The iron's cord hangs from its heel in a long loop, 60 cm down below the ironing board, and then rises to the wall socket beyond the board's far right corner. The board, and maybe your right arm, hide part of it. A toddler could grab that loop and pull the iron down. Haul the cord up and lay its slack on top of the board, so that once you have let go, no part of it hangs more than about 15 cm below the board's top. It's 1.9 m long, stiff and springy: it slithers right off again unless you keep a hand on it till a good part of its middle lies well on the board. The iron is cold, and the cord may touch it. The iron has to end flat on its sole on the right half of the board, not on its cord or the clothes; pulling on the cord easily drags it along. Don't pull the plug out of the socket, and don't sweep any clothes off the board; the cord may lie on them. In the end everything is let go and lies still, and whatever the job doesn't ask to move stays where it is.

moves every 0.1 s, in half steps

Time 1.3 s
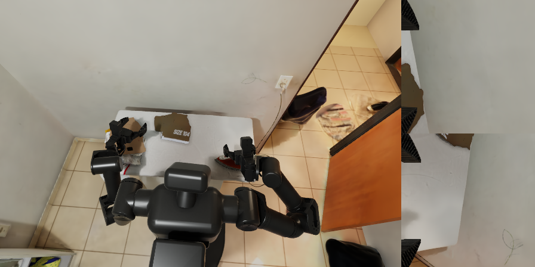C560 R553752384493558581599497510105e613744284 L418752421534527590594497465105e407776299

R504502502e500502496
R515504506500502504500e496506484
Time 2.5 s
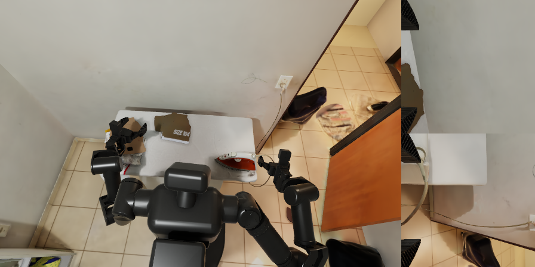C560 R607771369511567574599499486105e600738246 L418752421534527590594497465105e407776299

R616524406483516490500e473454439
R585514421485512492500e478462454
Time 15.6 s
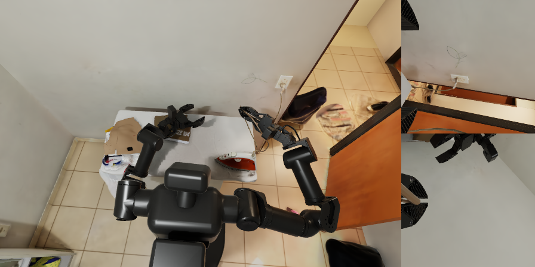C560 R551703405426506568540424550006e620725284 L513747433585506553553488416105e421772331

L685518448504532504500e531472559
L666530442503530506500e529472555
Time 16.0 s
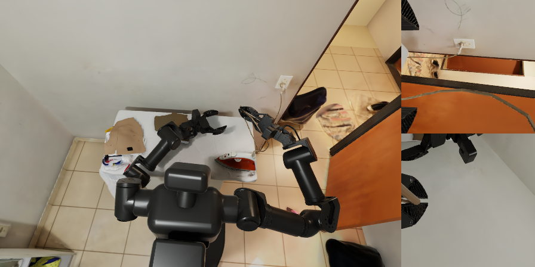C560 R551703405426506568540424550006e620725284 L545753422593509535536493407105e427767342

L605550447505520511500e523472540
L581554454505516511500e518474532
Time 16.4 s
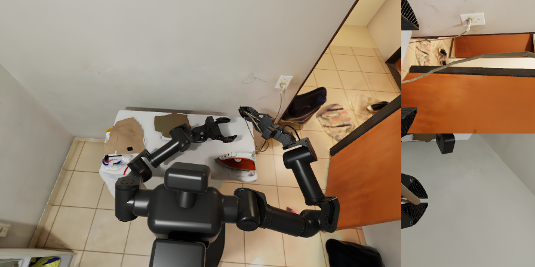C560 R551703405426506568540424550006e620725284 L560763413595515526527498404105e430762348

L532530478503508508500e510486517
L517518490502504504500e505490509
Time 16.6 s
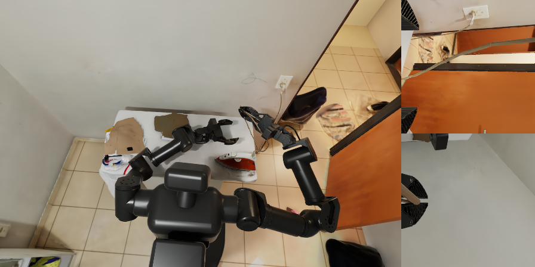C560 R551703405426506568540424550006e620725284 L563766412596517524524500403105e431761349

L507506495e502496504
L504502498
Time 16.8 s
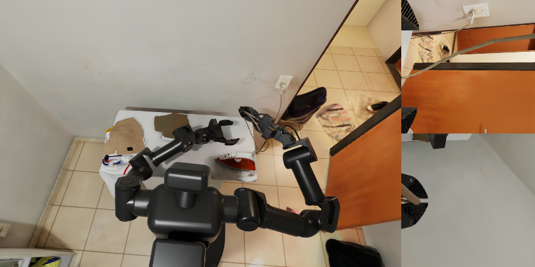C560 R551703405426506568540424550006e620725284 L564766411596517524524500403105e431760350

hold
hold
hold
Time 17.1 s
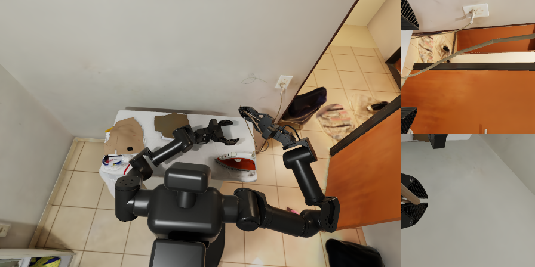C560 R551703405426506568540424550006e620725284 L564766411596517524524500403105e431760350

L517498508498498502487
L534494516498496502487
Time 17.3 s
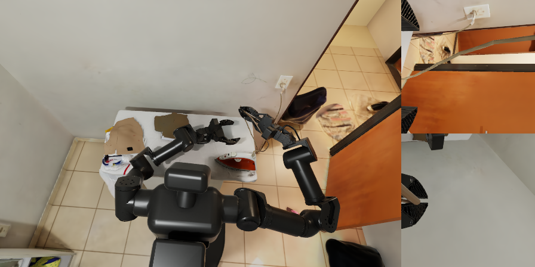C560 R551703405426506568540424550006e620725284 L566766412595518525525500403101e433760350

L551492520500496502465
L553498524500496504470e547470527
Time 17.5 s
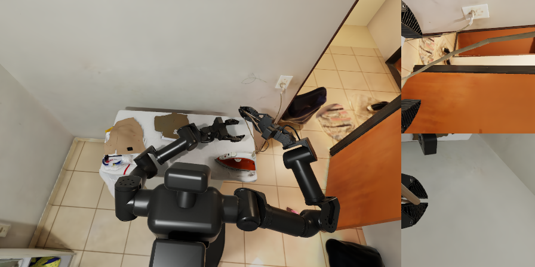C560 R551703405426506568540424550006e620725284 L571766415595518526527499404082e438758352

L545500519498498502480e537468526
L536502514500500502462
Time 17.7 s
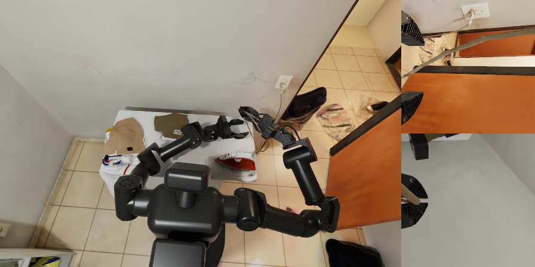C560 R551703405426506568540424550006e620725284 L575765416595519527527499404065e442755355

L531508510500500502467
L527506507500500500476
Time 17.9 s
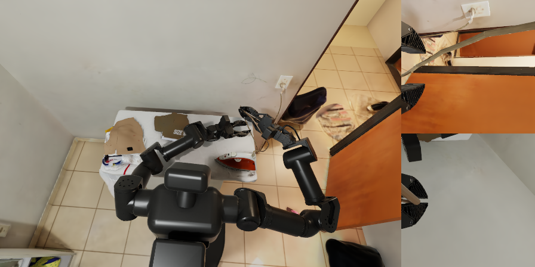C560 R551703405426506568540424550006e620725284 L578766417594519527527499404045e445754355

L521504506500500500491e516480512
L517506504e508478515
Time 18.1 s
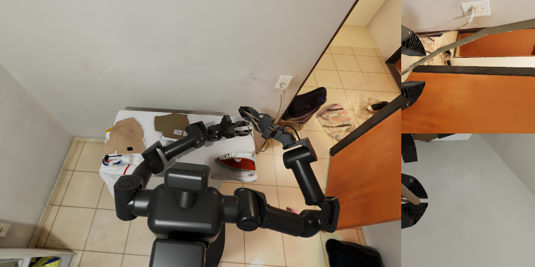C560 R551703405426506568540424550006e620725284 L580766417595519527527498404038e447752356

L513504507
L513504505
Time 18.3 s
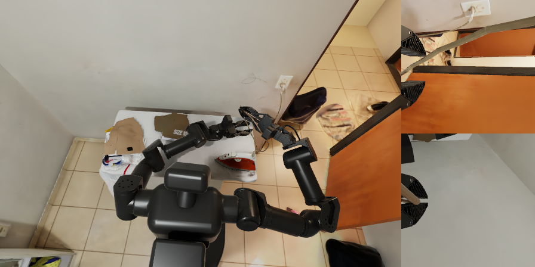C560 R551703405426506568540424550006e620725284 L582767418594519527527499404037e448749358

L515502504
L514504502
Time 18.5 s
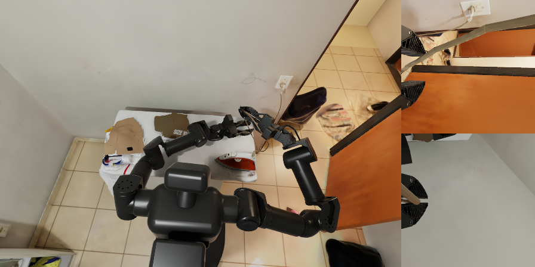C560 R551703405426506568540424550006e620725284 L583767419595519527528498404037e448746360

L508506503
L504506500502500502463
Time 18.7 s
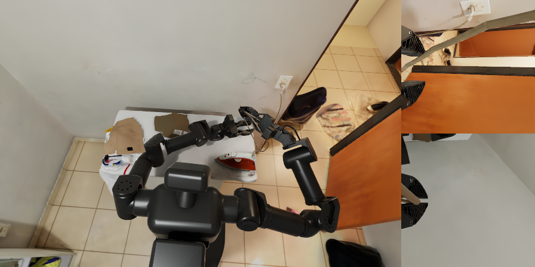C560 R551703405426506568540424550006e620725284 L584767419595519527527499404037e449743361

L500502500502500502463
L502500498500500500474
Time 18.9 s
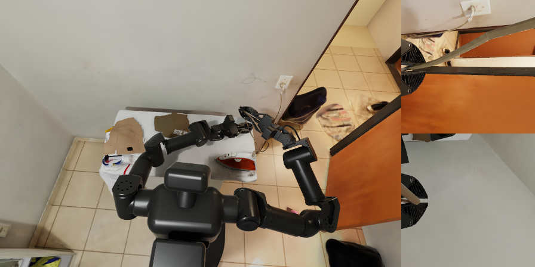C560 R551703405426505568540424550006e620725284 L584767419594519527528499404006e449743362

L500498500500500500493
hold
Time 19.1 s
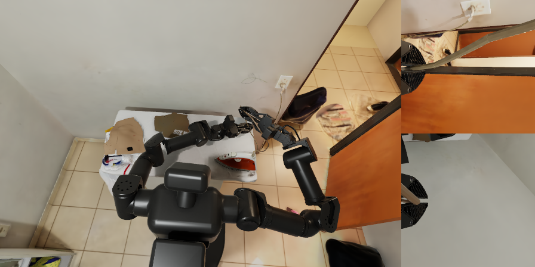C560 R551703405426505568540424550006e620725284 L584767419594519527528499404005e449743362

hold
hold
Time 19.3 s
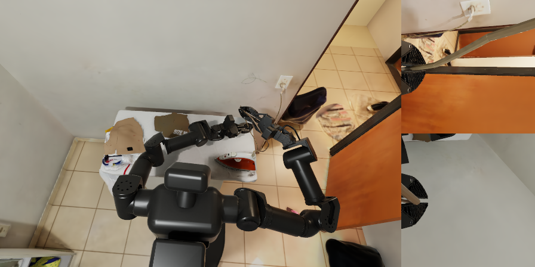C560 R551703405426505568540424550006e620725284 L584767419594519527528499404005e449743362

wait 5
R507504505e500498500
R529514523504506496495e502494502
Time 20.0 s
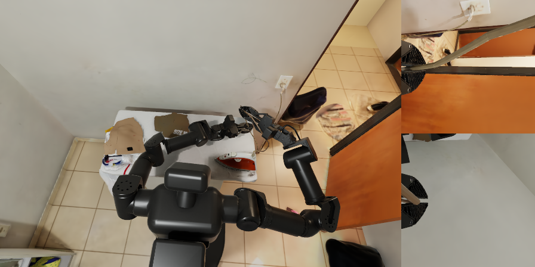C560 R552703406427505568540423549006e621725284 L584767419594519527527499404005e449743362

R561532543505514491495e504486504
R590552560505520487495e505480505
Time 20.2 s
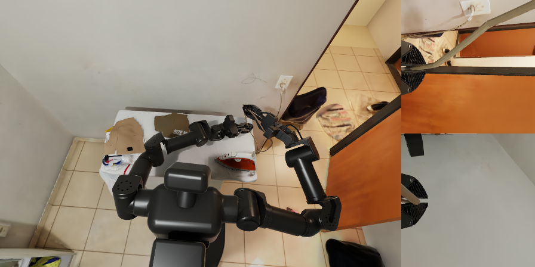C560 R557704410430505571540421546006e621724284 L584767419594519527527499404005e449743362

R613576567504524479495e505476509
R628594563503524473495e505472511
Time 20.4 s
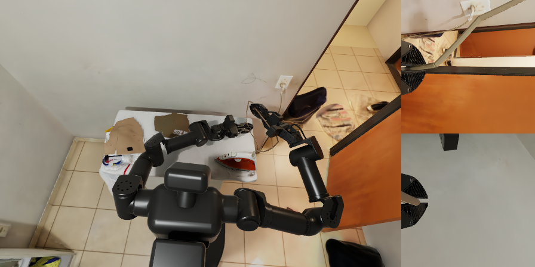C560 R571712418438509578537416539005e622720285 L584767419594520527527499404005e449743362

R639610552500522470495e506468513
R645626537498520464495e506468515
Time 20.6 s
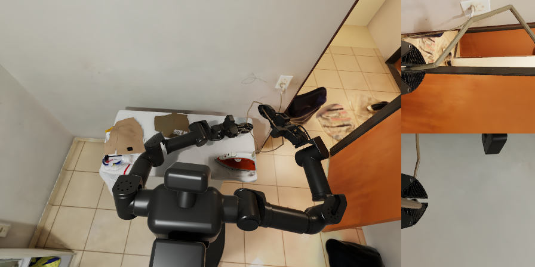C560 R585722423445514583530411535006e622717287 L584767419594520527527499404005e449743362

R645634519493516461495e504468518
R639636498489510459495e504470520
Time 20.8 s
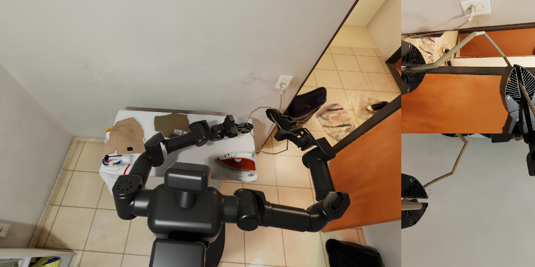C560 R599735425452523585518408535006e623714289 L584767419594520527527499404005e449743362

R630632479487506459495e502472520
R619620466483504462495e502474518
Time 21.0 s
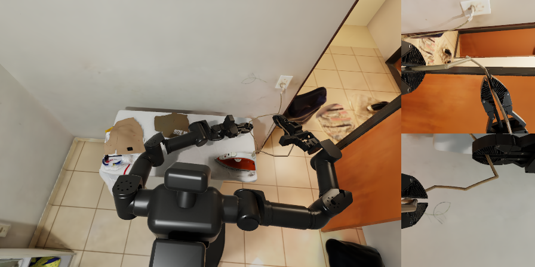C560 R609744423456530585508407537006e623711291 L584767419594520527528499404005e449743362

R604604458482502466495e500478516
R585584456485500474495e500482516
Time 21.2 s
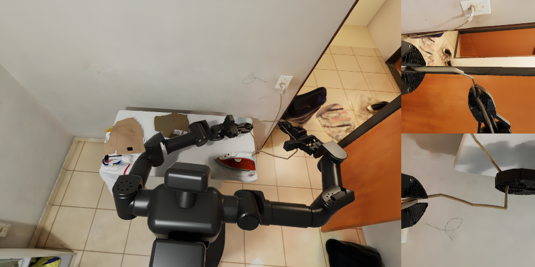C560 R621756418461541582495410543006e623709293 L584767419594520527527499404005e449743362

R566562462488500481495e499486512
R551544474490502487495e499492508
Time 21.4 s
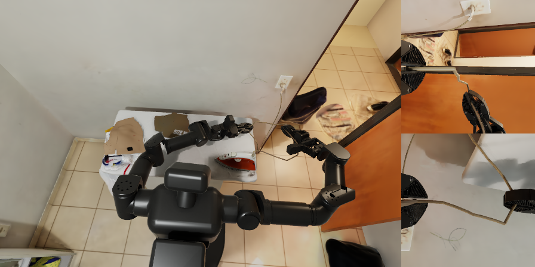C560 R625760415462545581491411545006e623708294 L584767419594520527527499404005e449743362

R527524487495502493495e500496502
R509512495
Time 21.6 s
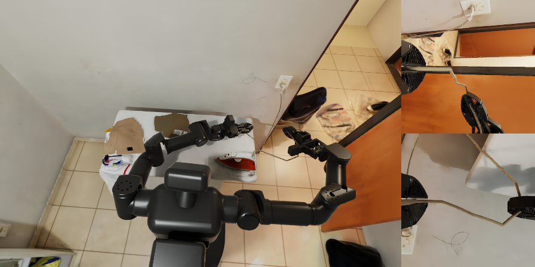C560 R628762414464547580489412546006e623707294 L584767419594520527527499404005e449743362

R506508497
R506508497
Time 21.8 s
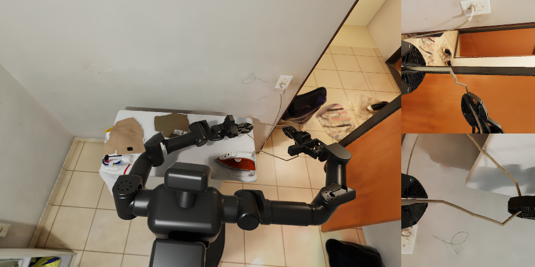C560 R628762414464547580488412546006e623707294 L584767419594520527527499404005e449743362

R506510497
R506508497
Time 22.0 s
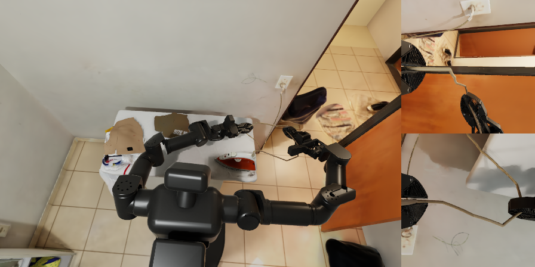C560 R628762414464548580488412547006e623707294 L584767419594520527527499404005e449743362

R504506498
hold
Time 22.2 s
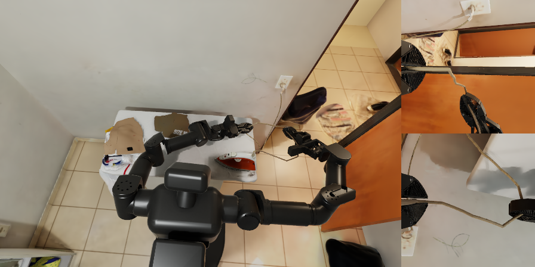C560 R628763414465548580488413547006e623707294 L584767419594519527527499404005e449743362

hold
hold
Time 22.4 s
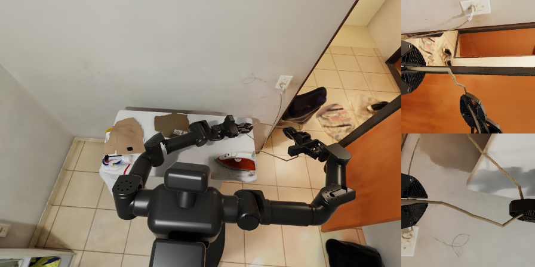C560 R629763414465548580488413547006e623707294 L584767419594520527527499404005e449743362

hold
R500500500498500500537
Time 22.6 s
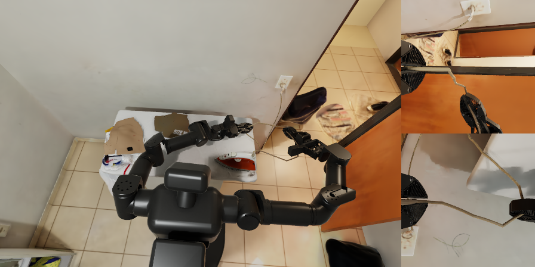C560 R629763414465549580488413548009e623707294 L584767419594519527528499404005e449743362

R500500500498500500537
R494494501502500502530
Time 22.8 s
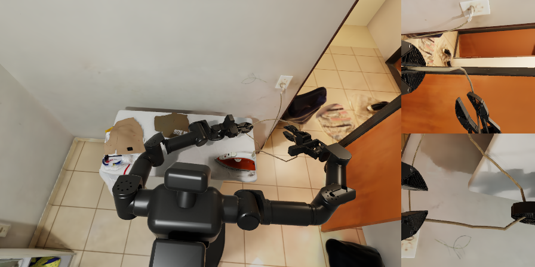C560 R629764414466549580488413548034e623707294 L584767419594519527528499404005e449743362

R494496501502498502512 L502502496
R496496502e500494504 L502502496
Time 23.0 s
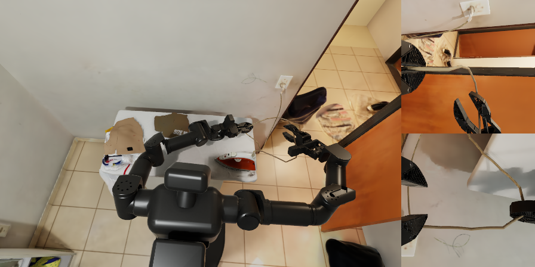C560 R629763414465548580488413547041e623708294 L584767419594519527528499404005e449743362

L502502498
hold
